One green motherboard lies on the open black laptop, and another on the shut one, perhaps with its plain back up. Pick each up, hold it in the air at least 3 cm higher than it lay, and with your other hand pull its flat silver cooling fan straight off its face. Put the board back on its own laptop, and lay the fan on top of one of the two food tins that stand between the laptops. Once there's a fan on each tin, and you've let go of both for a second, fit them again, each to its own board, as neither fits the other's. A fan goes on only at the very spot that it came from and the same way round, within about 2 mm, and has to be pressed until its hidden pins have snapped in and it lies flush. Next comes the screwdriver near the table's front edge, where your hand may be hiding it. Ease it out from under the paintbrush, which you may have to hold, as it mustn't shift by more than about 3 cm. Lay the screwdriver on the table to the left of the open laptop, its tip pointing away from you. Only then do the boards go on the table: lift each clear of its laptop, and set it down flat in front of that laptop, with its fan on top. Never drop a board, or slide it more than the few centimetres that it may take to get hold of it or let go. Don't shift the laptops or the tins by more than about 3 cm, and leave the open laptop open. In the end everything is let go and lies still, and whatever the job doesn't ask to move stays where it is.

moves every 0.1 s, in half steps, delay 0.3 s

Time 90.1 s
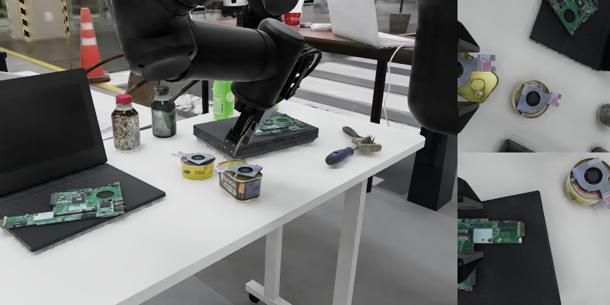C522 R512577512496600493463505593053e576474486 L500577454461591516541502591061e475509376

L513500490500498500500
L511500491500496500500
L507498497
L504498500
hold
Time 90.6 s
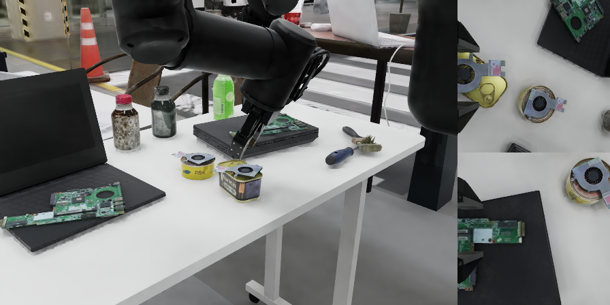C522 R512577512496600493463505593053e576474486 L503577451460590515538502593061e474506379

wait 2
L503526497502502499500
L506550493504502498500
L504544489
L501528493
L500524500e503494512
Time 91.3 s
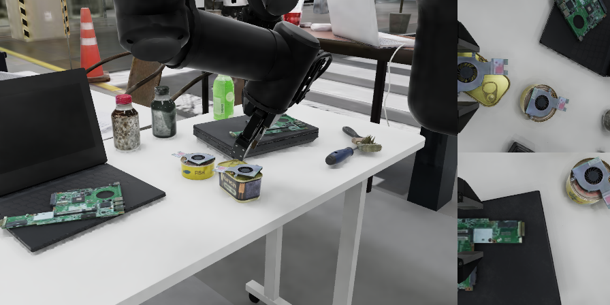C522 R512577512496600493463505593053e576474486 L504581450460590517539500592061e475505380

L500518500e501490513
L498504501
L499498503502500499476
L500500500502500499476
L498500501500500500483
